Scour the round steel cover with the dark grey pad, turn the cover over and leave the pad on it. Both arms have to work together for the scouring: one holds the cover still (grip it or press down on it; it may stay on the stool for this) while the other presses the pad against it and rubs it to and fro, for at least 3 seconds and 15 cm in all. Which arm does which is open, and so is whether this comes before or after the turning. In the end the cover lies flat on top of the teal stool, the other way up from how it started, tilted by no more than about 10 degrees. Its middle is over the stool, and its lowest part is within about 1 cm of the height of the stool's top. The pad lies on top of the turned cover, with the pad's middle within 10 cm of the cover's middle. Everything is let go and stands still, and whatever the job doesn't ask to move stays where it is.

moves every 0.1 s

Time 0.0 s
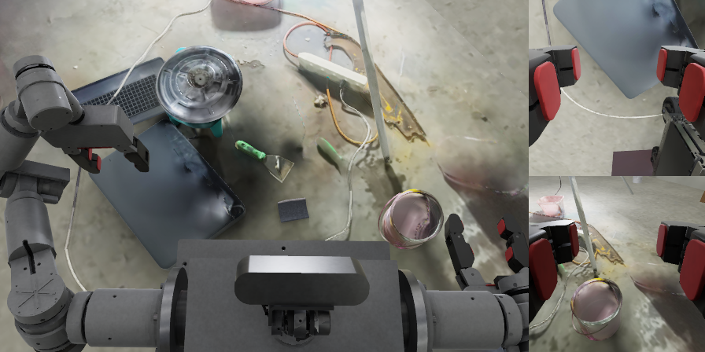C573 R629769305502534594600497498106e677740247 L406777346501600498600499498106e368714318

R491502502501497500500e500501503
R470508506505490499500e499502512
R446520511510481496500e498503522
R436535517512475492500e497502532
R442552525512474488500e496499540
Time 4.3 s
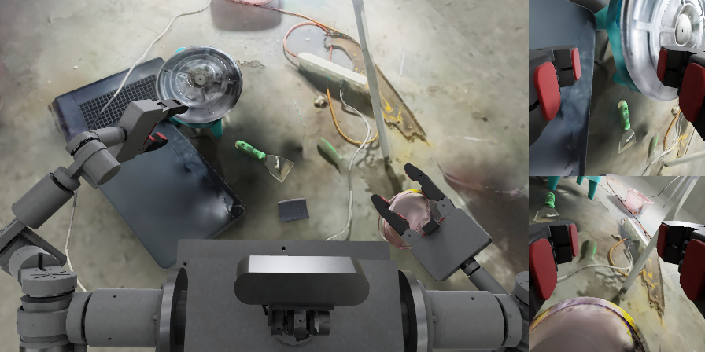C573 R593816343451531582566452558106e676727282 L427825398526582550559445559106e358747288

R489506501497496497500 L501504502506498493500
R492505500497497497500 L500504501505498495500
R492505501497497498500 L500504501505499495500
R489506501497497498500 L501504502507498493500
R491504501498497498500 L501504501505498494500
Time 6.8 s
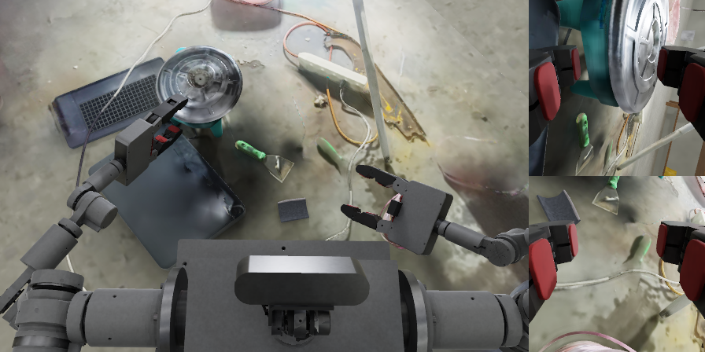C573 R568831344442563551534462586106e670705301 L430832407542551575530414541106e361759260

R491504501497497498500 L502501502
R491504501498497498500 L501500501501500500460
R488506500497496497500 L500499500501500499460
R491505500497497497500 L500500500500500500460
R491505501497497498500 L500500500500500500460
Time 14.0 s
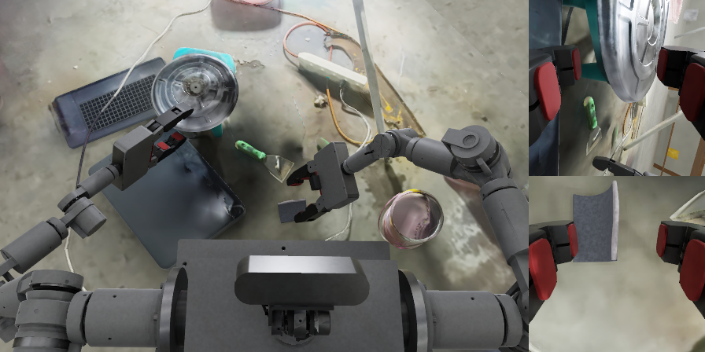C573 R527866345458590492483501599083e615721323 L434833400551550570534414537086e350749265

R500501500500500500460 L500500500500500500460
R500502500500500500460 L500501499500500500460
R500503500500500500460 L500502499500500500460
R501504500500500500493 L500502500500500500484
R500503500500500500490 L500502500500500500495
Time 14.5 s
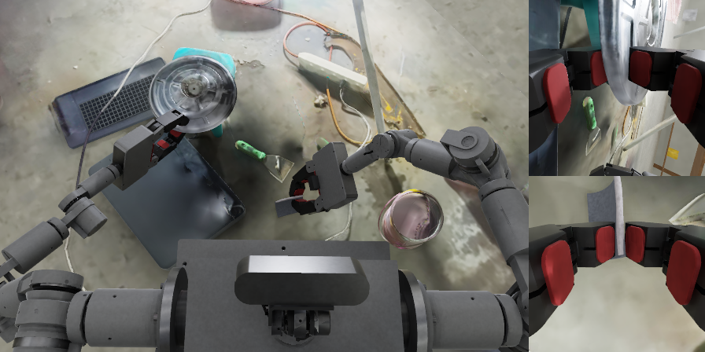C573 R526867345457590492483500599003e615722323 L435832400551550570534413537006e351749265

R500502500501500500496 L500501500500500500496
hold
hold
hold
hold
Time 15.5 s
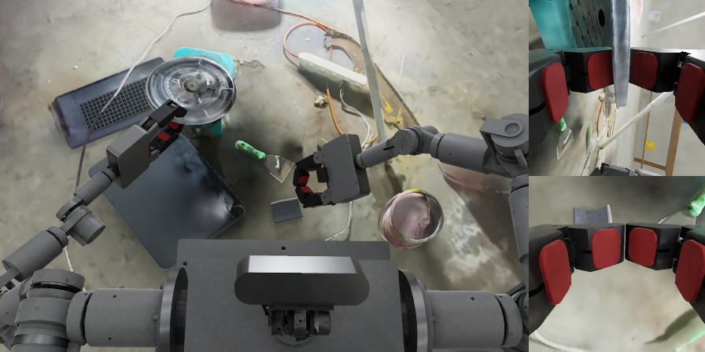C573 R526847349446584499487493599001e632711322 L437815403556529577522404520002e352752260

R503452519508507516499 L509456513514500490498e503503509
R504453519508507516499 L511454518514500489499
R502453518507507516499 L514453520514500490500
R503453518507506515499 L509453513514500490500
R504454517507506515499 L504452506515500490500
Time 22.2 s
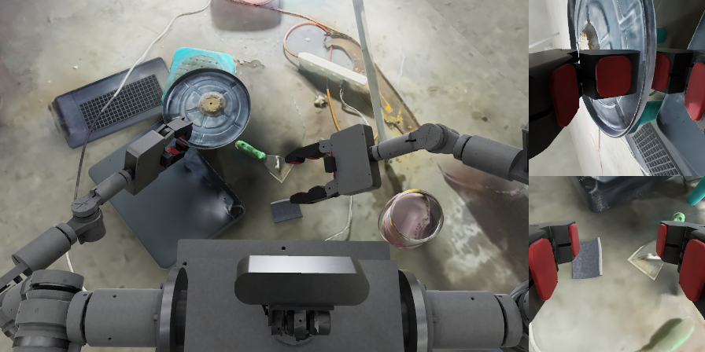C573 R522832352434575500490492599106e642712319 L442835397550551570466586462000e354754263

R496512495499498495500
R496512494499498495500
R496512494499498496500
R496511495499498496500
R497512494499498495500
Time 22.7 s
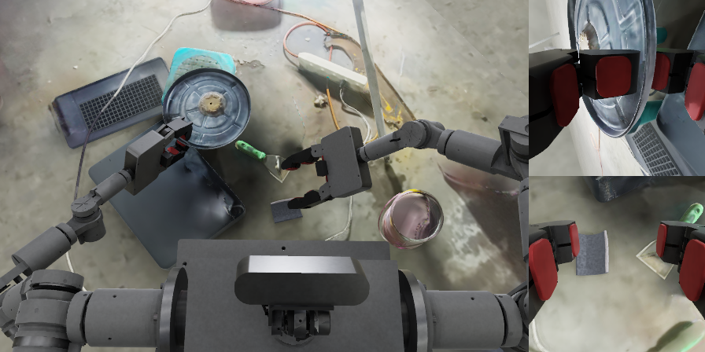C573 R520839349441581496486495599106e633712322 L442835397550551570466586462000e354754263

R496512494499499495500
R496511495499499496500
R498507496
R498506496500499497500
R498508497500499496500
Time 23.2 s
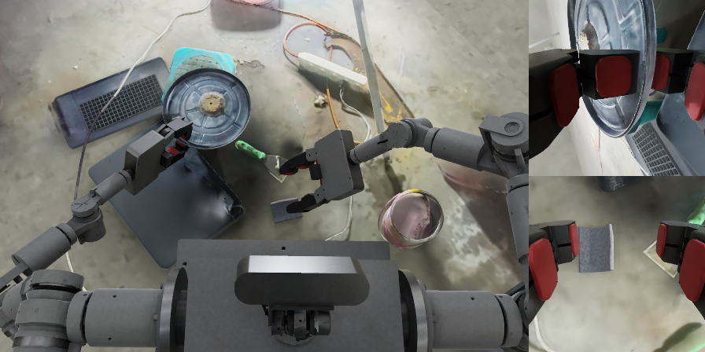C573 R520844347447585494484497599106e626711324 L442835397550551570466586462000e354754263

R497508496500498497500
R498507496
R498507497500499498500
R498507497499499497500
R498505497
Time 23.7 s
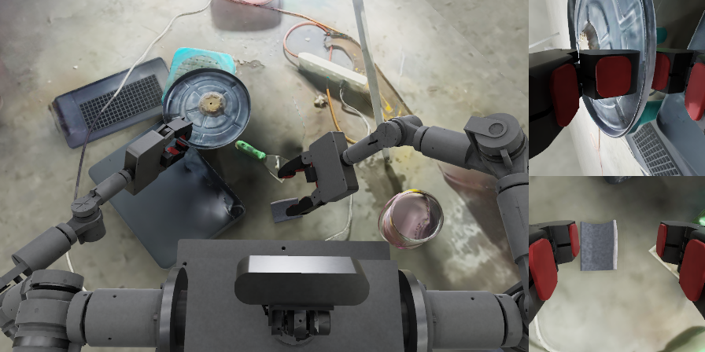C573 R518847346451587492481498598106e620711325 L442835397550551570466586462000e354754263

R498504497500499498500
R499505498
R499504498
R499503498500500499500
R499504498500500498500
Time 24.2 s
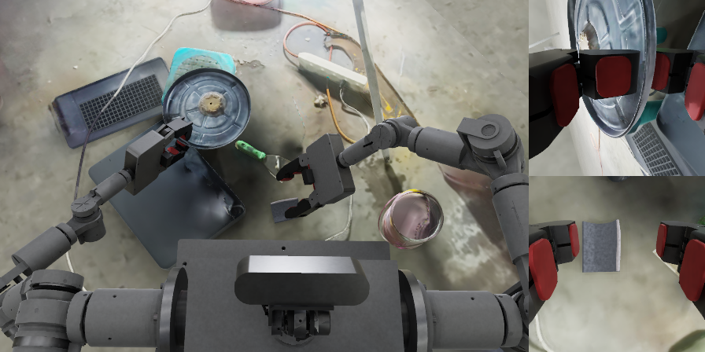C573 R518849344453588492481499598106e617712325 L442835397550551570466586462000e354754263

R499503499
R499502500
R499502499500499499500
R500502499
R499502499
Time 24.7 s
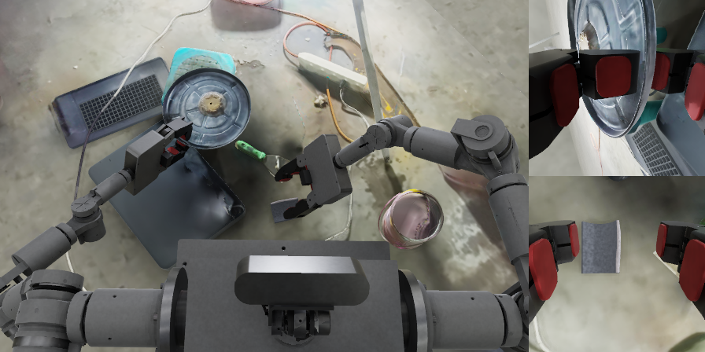C573 R517850344455589492480499598106e615712325 L442835397550551570466586462000e354754263

R500503499
R499503499500500499500
R499502499
R499502499500499499500
R500502499
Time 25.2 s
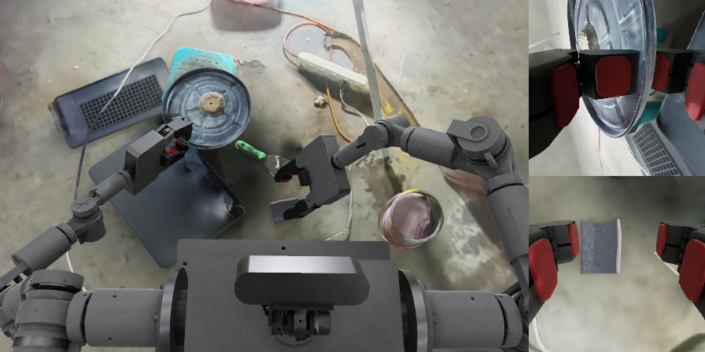C573 R516851344456589491480499598106e613713325 L442835397550551570466586462000e354754263

R500502499
R500502499
R499502499500500499500
R499502500
hold
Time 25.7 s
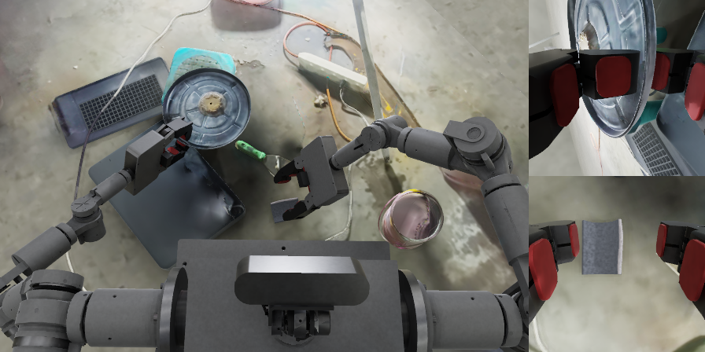C573 R516852344457590491479500598106e612713325 L442835397550551570466586462000e354754263

hold
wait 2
R501506500
R502511501500499499500
R502513500
R502514500
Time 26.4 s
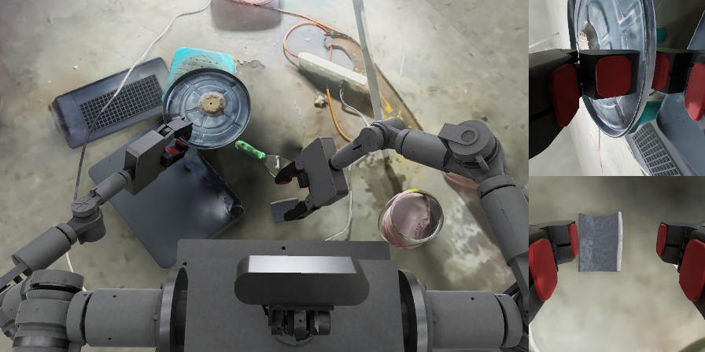C573 R517857344458590491479500598106e610717324 L442835397550551570466586462000e354754263

R501514500
R501514500
R500513499
R500514499
R500511500
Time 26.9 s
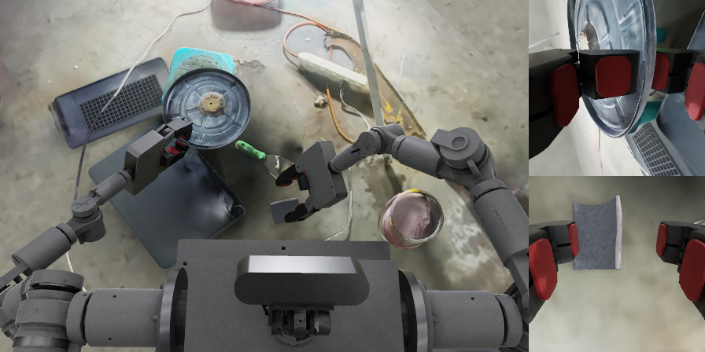C573 R518864344458590491479500598106e608723322 L442835397550551570466586462000e354754263

R500508499
R500505499
R500504499
R499502500500499500460
R499501500500499500460
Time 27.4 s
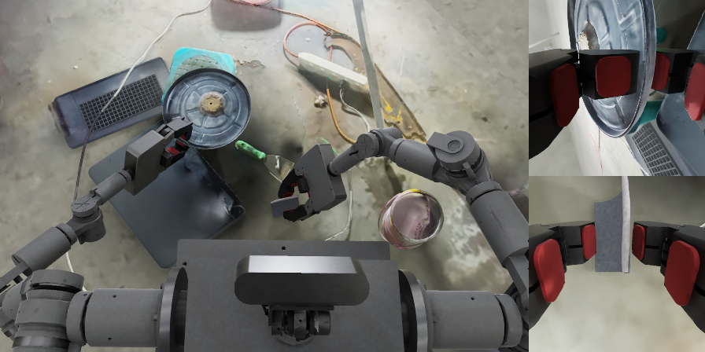C573 R518867343458590489478501597060e607726321 L442835397550551570466586462000e354754263

R500503499500500500460
R500503500500500500460
R500503500
R500503500500500500478e502507497
R500502500500500500478e502506497
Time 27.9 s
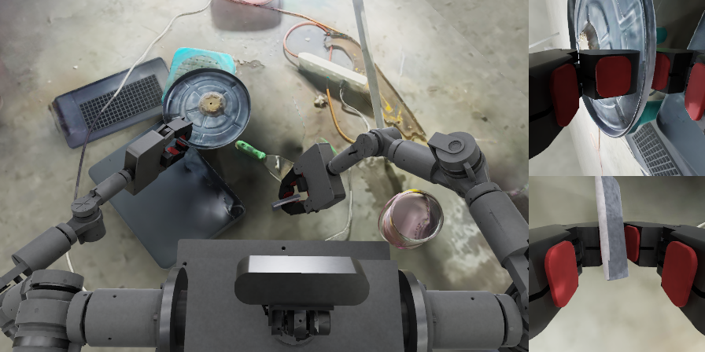C573 R517868344458590490477500597012e607727321 L442835397550551570466586462000e354754263

hold
hold
hold
hold
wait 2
R500483504
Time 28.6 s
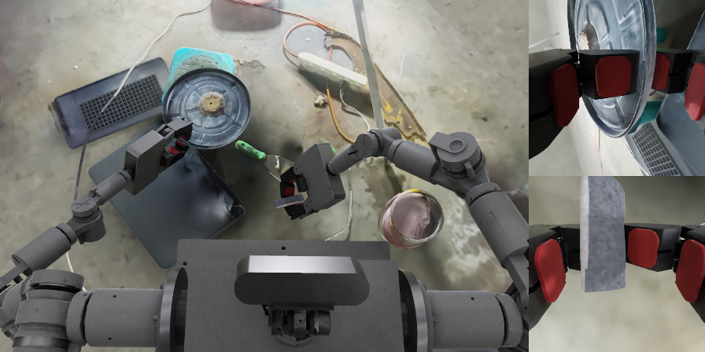C573 R517867344458590490477500597001e609727321 L442835397550551570466586462000e354754263

R499465507
R499459514502503507499
R499460521505507514499
R501461524506508515499
R500460525505508515499
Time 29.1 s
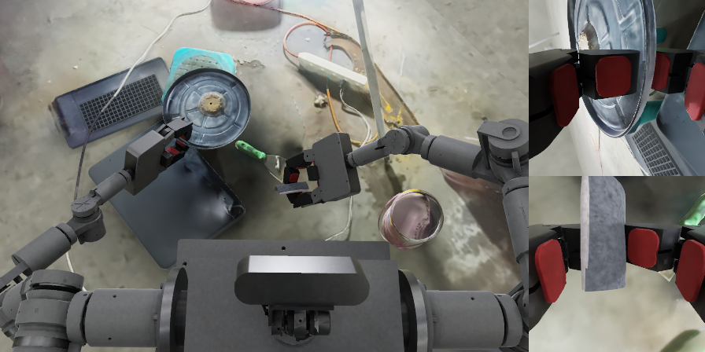C573 R517846352442581500487491599001e629719321 L442835397550551570466586462000e354754263

R500460524505508516499
R499460522505507516499
R501461523505507515499
R501462521505508515499
R500462522505508515499
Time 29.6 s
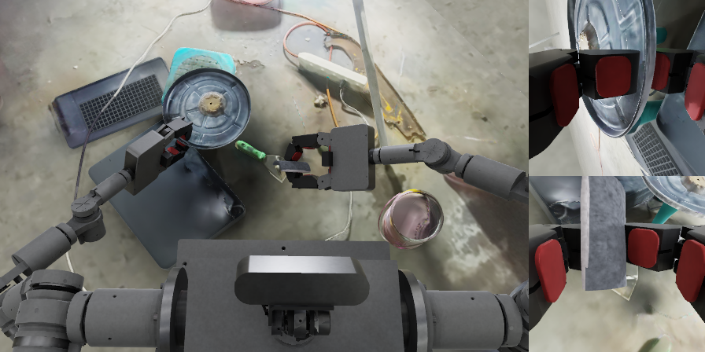C573 R515824364422560516504479598001e650726310 L442835397550551570466586462000e354754263

R500462522505508515499
R500479512503505509499
R502497502
hold
hold
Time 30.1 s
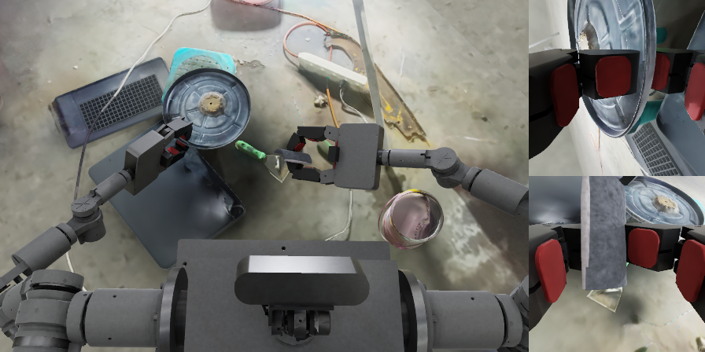C573 R516817368417551523512476596001e655733302 L442835397550551570466586462000e354754263

hold
R499500500e499500501
R495499501e496501502
R491499503e493504503
R485499503e489506504
R482499505501499500499e486508505
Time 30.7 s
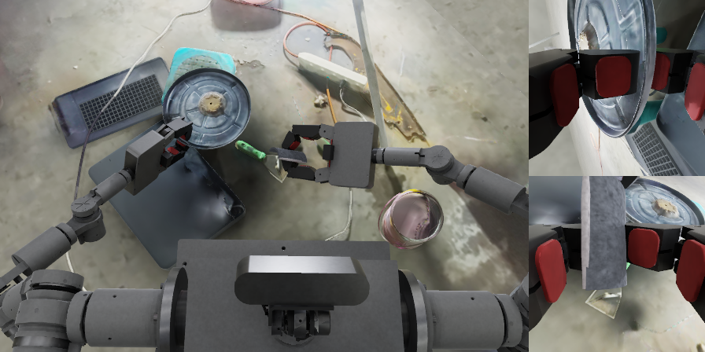C573 R511816369417550523512475596001e652734304 L442835397550551570466586462000e354754263

R478499506e483510505
R476499508501501499499e481511505
R473499510e479511505
R471499513501502500499e475512505
R470498514500503500499e474512504
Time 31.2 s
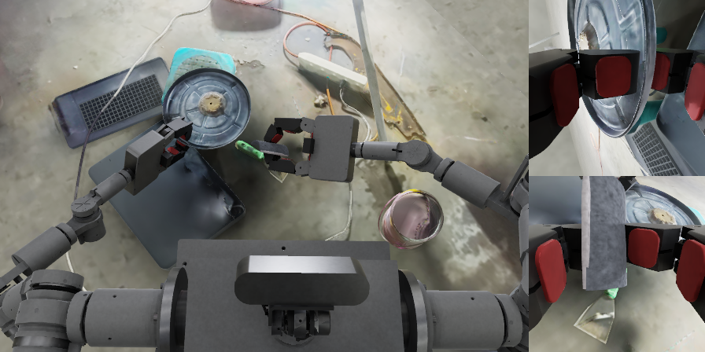C573 R499816374417551525513474596001e642740306 L442835397550551570466586462000e354754263

R470499515500504500499e472513503
R470499518500505500499e470512502
R470498519499506500499e468512502
R471498520498507500499e467511500
R472498521498508500499e466510499
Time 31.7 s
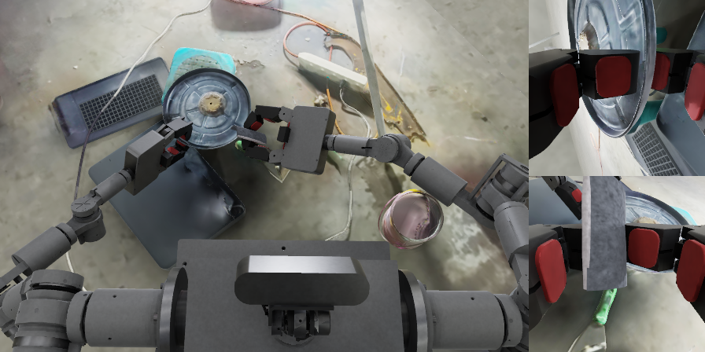C573 R482814386421551534526477594001e624746307 L442835397550551570466586462000e354754263

R474500520497509501499e466509498
R476500520497509501499e466508497
R478500520496510501499e466506496
R480501518496510501499e467505495
R482502516495510501499e468504494
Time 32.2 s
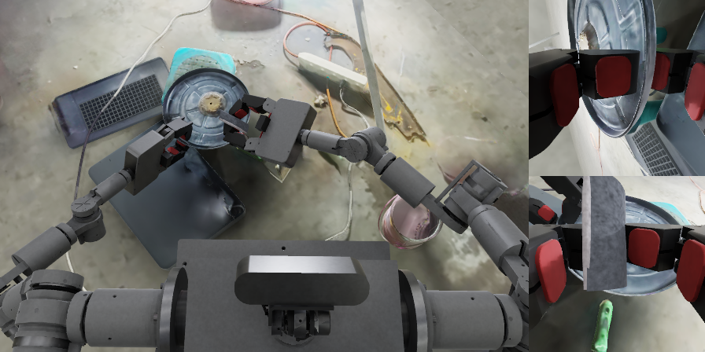C573 R471815397427552544543485589001e606750306 L442835397550551570466586462000e354754263

R485503514495510502499e470502494
R487503511495510502499e473501493
R488504509495509501499e473500493
R490505508495508501499e475499493
R491504505495508501499e478499494
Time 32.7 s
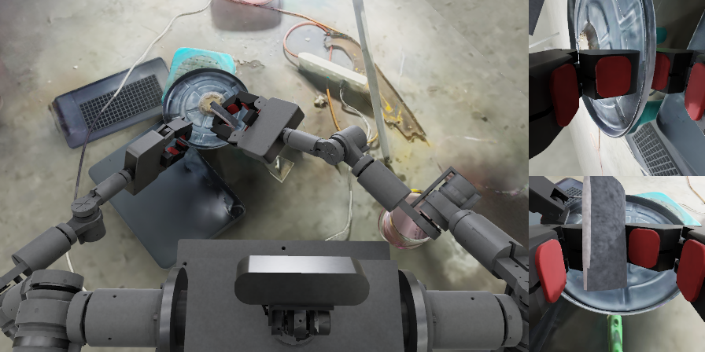C573 R465817403434555551559495581001e592750303 L442835397550551570466586462000e354754263

R493504503496507501499e482499494
R494504502497505501499e485499495
R496504501497504501499e488498496
R497502500498503501499e491499497
R498501500e494499498
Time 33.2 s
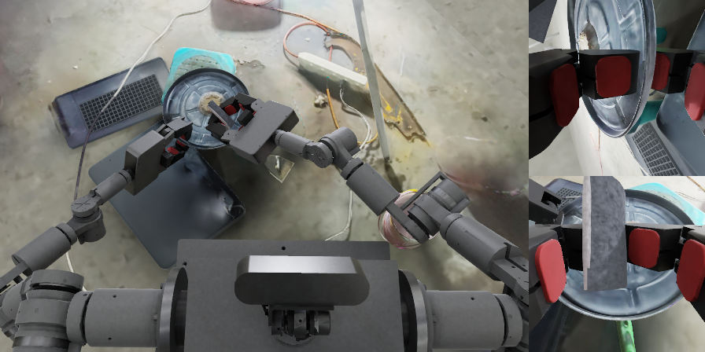C573 R463819404438557554565500576001e586750300 L442835397550551570466586462000e354754263

Re497499500
hold
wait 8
R501506500
R500513499
R500513499
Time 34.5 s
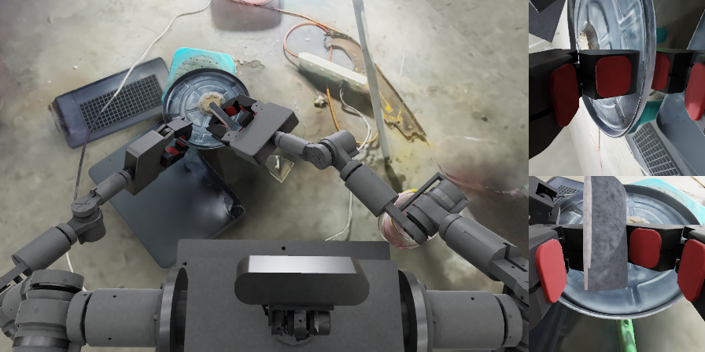C573 R464823404438557554566500575001e585750300 L442835397550551570466586462000e354754263

R501513501499501500499
R503513502
R502509502
R503506506
R507505508500502500500
